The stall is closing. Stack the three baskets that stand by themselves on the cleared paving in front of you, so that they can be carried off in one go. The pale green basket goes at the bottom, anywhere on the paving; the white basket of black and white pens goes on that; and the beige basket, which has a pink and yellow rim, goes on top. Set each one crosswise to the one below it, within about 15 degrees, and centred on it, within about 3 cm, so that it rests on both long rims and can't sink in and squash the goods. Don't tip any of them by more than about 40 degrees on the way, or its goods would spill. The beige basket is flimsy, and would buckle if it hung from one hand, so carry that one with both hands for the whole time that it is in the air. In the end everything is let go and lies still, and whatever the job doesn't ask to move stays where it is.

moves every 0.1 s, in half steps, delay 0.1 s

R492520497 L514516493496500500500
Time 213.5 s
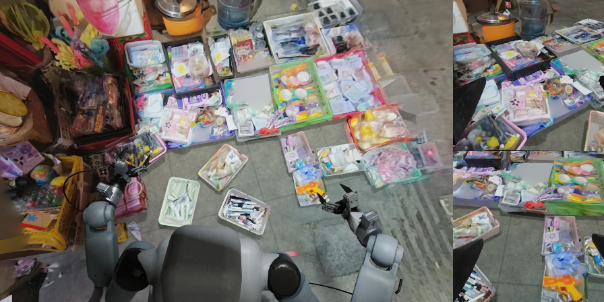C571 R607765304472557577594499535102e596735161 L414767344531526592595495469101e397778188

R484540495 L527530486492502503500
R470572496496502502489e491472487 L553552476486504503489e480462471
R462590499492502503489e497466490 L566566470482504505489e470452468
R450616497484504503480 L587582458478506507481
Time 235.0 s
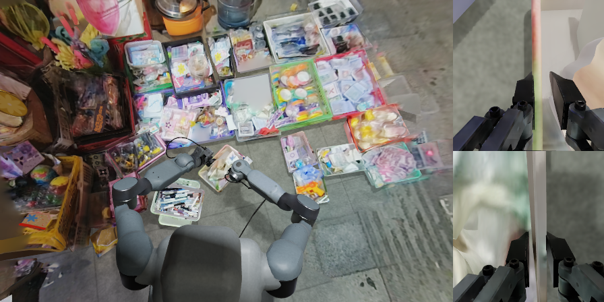C571 R516886340490599510574514434006e585777276 L489887370548582533571486431006e403770292

R500498504500500500495 L502500498498500500495
R500498502500502500494 L502500498498500500495
R500498502500502500494 L502500498500500500495
R500496504
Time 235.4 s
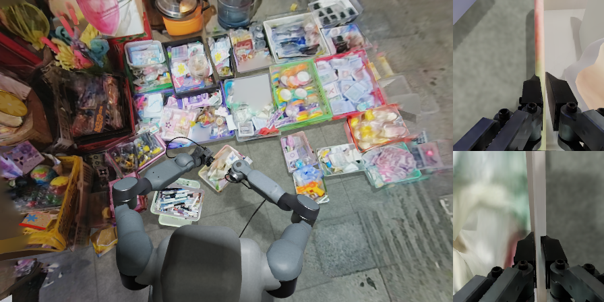C571 R516886340490599509574514434006e585777276 L489887370548582532571486431006e403770292

R500498504
R500498504
R500498504
R500498504
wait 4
R500482502 L502484500
R500468502 L502470500
R498434504 L500436502
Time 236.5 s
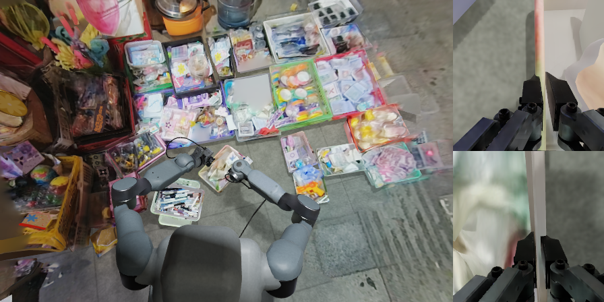C571 R516884339490599509573513433006e587776276 L489884369548582532571486431006e400769292

R496410504 L496410500
R490388503502496502494 L490388499500498500495
R488380499502494500494e524478502 L487382493
R479380491502492500494e518478507 L477378483502496500495
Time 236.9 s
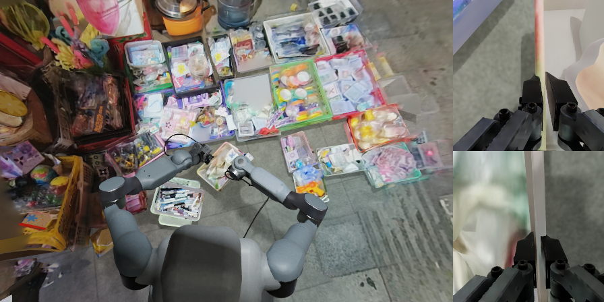C571 R515864338490599508574513434007e591772277 L488865367547582532572485433006e390761290

R471382486502490502494 L466380476502492500495
R460394473500488502494 L453392459500490500495
R452404467500484500494 L445402452500488500495
R441426458500482500494e493466541 L430424438500484500495
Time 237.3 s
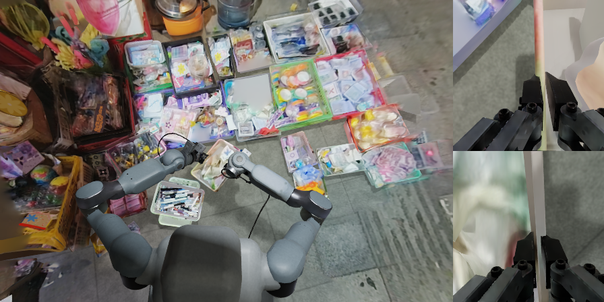C571 R507842333488599506579513440007e592767281 L478844360544582535578485439006e376752281

R437442452500480502494e489464545 L425440431500482500495e427438433
R434462446500476500494 L421460421498482500495e433436428
R430476442498476500494 L418472417498482502495
R428490439498476500494 L416486413498480502495
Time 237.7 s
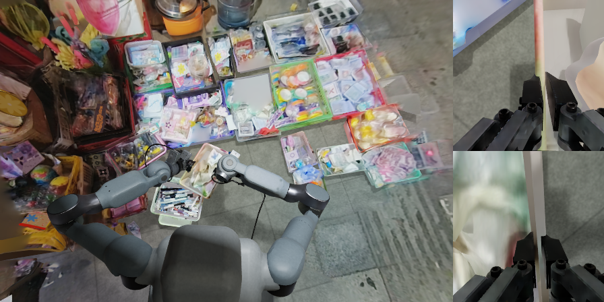C571 R493833323486599504586514452007e588763288 L460835346538583541586485451006e362740266

R428496439498476500494e459482543 L416492413498480502495
R426502439498476500494e455474547 L416498411496482502495
R426502443500476500494 L418500413496480502495
R426510441498476500494 L418506411496480502495
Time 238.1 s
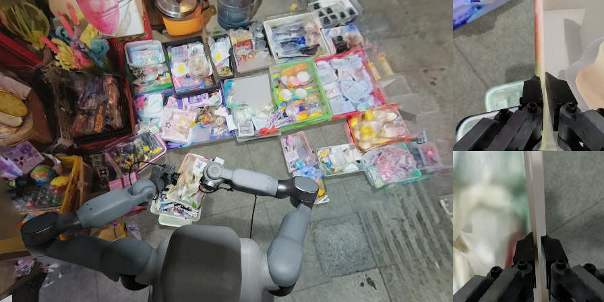C571 R478832312485599500593515465007e578762295 L442834329530584545593486465006e354727250

R426514441498476500494 L418510411496480500495
R432524446498478500494e442492528 L426520419496482500495
R439534450498482500494e446488526 L437530424496484502495
R462542470500488500494 L463536450498490500495
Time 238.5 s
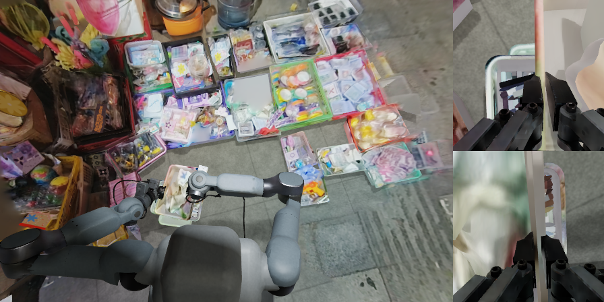C571 R464836301484599497597515479007e567763299 L425837314522585548597487479006e351716239

R479546481500492500494 L482542467
R493530492 L497526486
R498514496 L503510492
R500506500 L506502498
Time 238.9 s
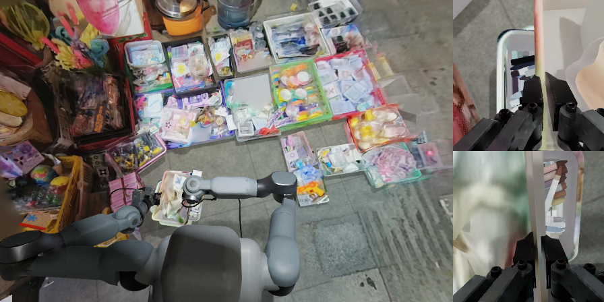C571 R461841299484599496597515481007e563763300 L422842310521585548597486481006e351715239

R500506500 L506502498
R500504500 L506500498
R500504500 L506500498
R502504500 L506500498
L506500500
L506500500
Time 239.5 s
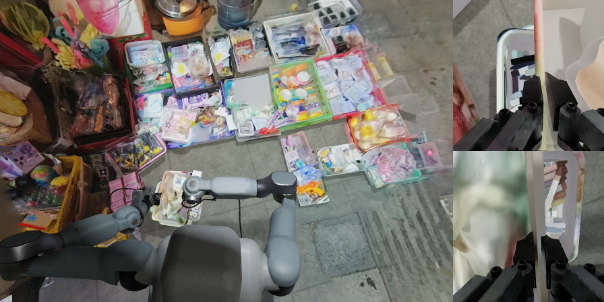C571 R461842299484599496597515482007e563763300 L422842310521585547597486481006e351715239

L504500500
L504498500
L504498500
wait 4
R498506498500502500494 L504504500
R498512494500504500494 L504510500502504500495
R495516490500508502494 L502516500502508502495
R493516486500510502494e498498502 L500520500500508502494
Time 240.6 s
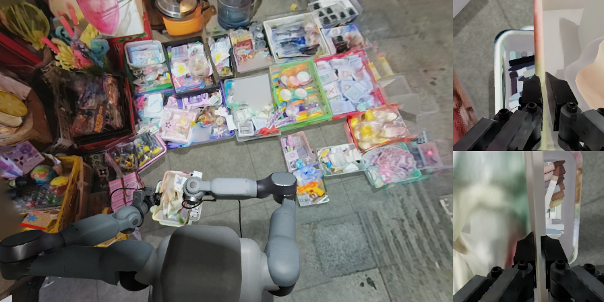C571 R461844298484599497597515479007e563764300 L423844310523585548597487477007e351716239

R493514490e496494506 L500520498
R496512498 L500520498
R494508500 L498518498
R494508498 L498516498
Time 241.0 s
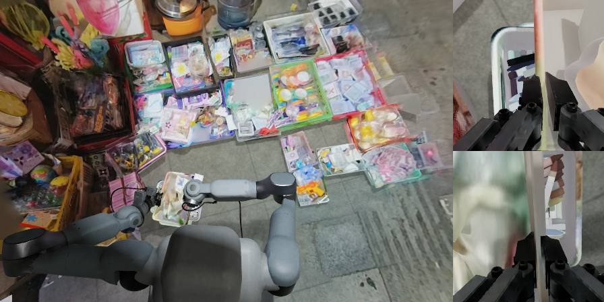C571 R462847297484599497596515476006e563764299 L423847310523585547596487475007e352718241

R492502499 L496510498
R492498499 L496506498
R492498499 L496504496
R492498499 L496504496
R492498499 L496504496
R492498499 L496504496
R492498499 L496504498
R492498499 L496504498
R492498499 L496504496
R492498499 L496504496
R492498499 L496504496
R492498499 L496504496
R492498499 L496504496
R492498499500498502519 L496504496500500500520
R492498499500498502519 L496504498500500500520
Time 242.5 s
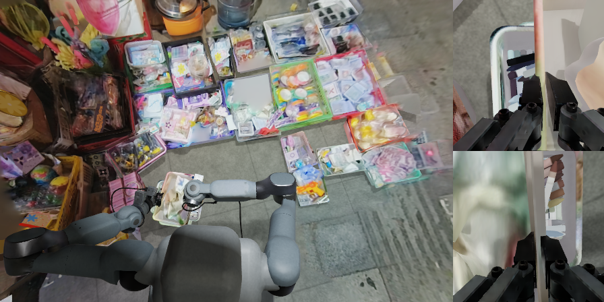C571 R461848297484599497596515476009e563764299 L424848310524585547596487475009e352719241

R494498496500500502516 L496504498498500500516
R503498492498500498505 L486504503
R503500492 L484502507
R502500494 L484502507
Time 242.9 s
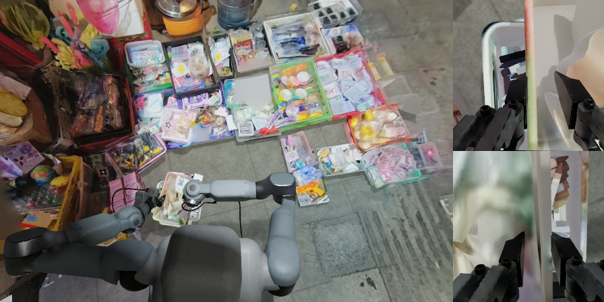C571 R460848298483599498596516476024e563764299 L425848309525585546596486475025e352719241

L490500507
R504484498 L490484495
R508466499 L489470485
R508442505 L490454475
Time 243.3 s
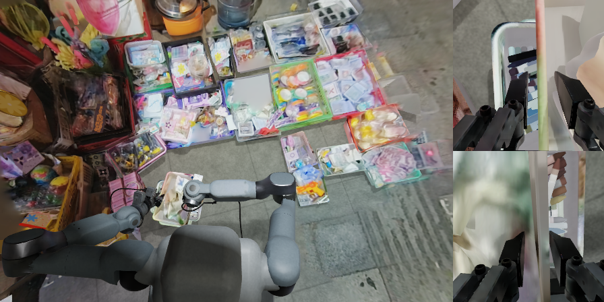C571 R461845297484599497596515477024e564763300 L422846308523585547596487475025e352715239

R510430505502500502500 L492446470
R512422505503500514500 L488448473
R516420505502500524500 L486454475
R520436503501500520500 L485464481
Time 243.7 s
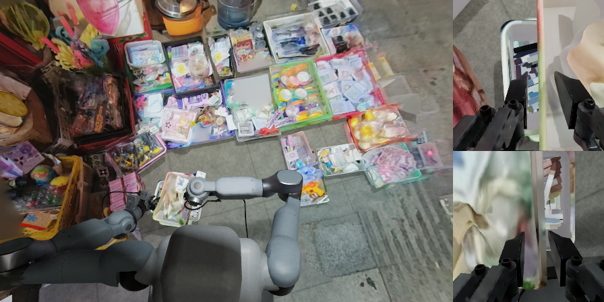C571 R464831298476597498594523476024e570759300 L418836303524585546596487475025e352704232

R518450501501498514500 L483472487
R510474499501498508500 L492486495
R502490504 L500494498
L506498500
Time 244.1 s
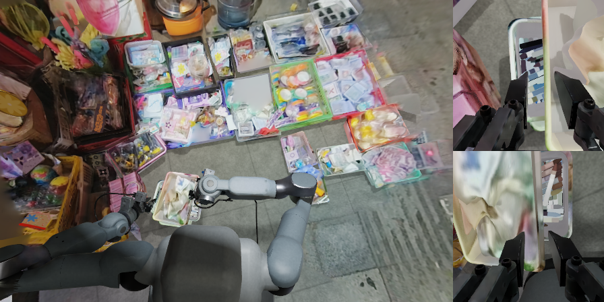C571 R466824298470595498593529477024e579757298 L416832301524585546596487475025e353699228

hold
hold
hold
hold
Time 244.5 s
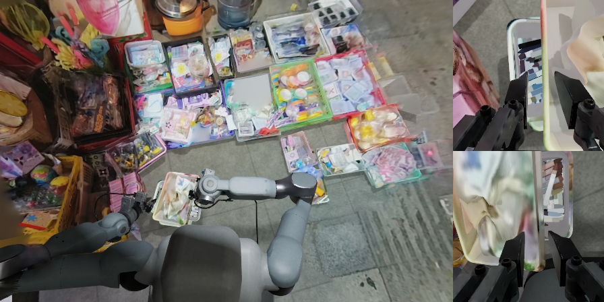C571 R466824298470595498593529477024e579757298 L416832301524585546596487475025e353699228

hold
hold
hold
hold
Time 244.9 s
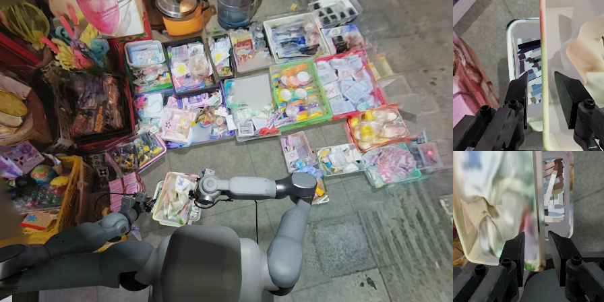C571 R466824298470595498593529477024e579757298 L416832301524585546596487475025e353699228

hold
hold
hold
hold
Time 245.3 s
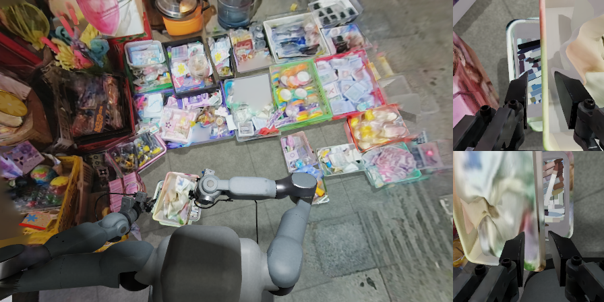C571 R466824298470595498593529477024e579757298 L416832301524585546596487475025e353699228

hold
hold
hold
hold
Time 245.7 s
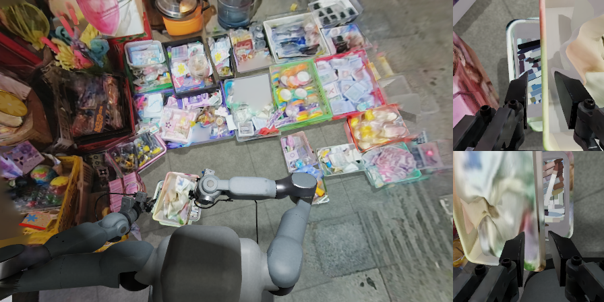C571 R466824298470595498593529477024e579757298 L416832301524585546596487475025e353699228

done
